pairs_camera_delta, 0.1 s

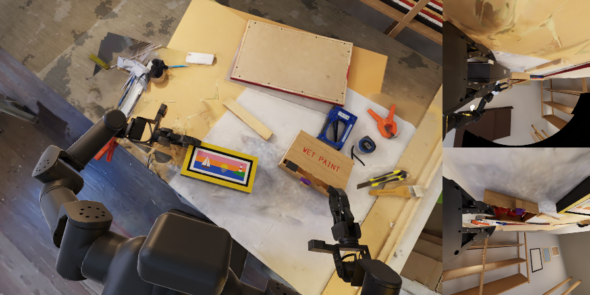R 402 157 827, 3 -82 57, 9 -56 -82, 31. L -89 -7 938, 96 25 8, 15 -26 -95, 57. Camera 957, 1 -29 -96

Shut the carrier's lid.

R: position x=-2 y=+9 z=+13 rotation rx=+0.5 ry=+0.5 rz=-0.1 grip=-1 | L: position x=+0 y=+0 z=+0 rotation rx=+0.0 ry=+0.1 rz=-0.1 grip=-41
